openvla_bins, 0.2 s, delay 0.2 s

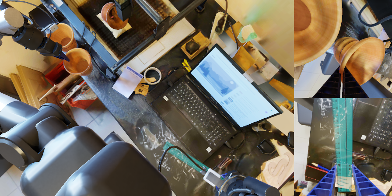R 276 313 740, -9 12 99, 55 -82 15, 35. L -375 -181 918, 47 26 84, 85 11 -51, 6. Camera 981, 0 -17 -99

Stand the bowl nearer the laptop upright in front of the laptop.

128 128 128 128 128 128 0 128 132 119 128 128 128 0
